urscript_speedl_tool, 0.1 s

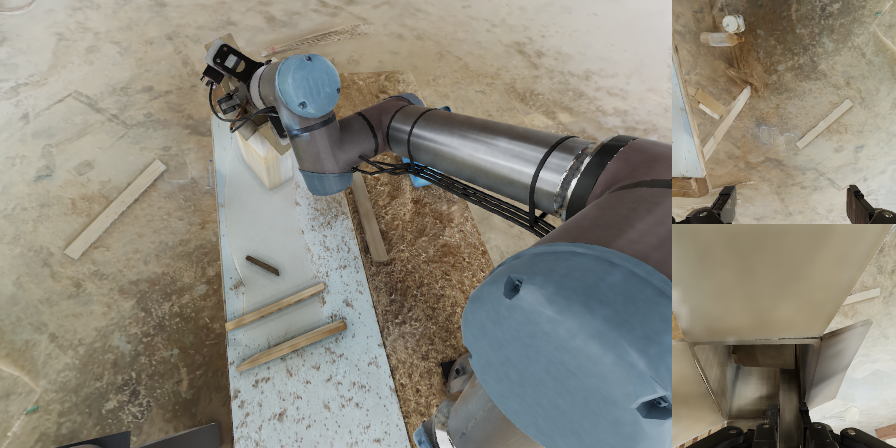R -146 517 535, -47 64 60, -78 1 -63, 18. L -500 340 205, -9 88 47, -98 1 -21, 88. Camera 773, 8 89 44, 100 -9 0

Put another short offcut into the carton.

speedl(in_tool([0.005, 0.000, 0.005, 0.00, 0.00, 0.00]), a=5) # right
rq_move(246) # right
speedl(in_tool([0.000, 0.000, 0.000, 0.00, 0.00, 0.00]), a=5) # left
rq_move(0) # left
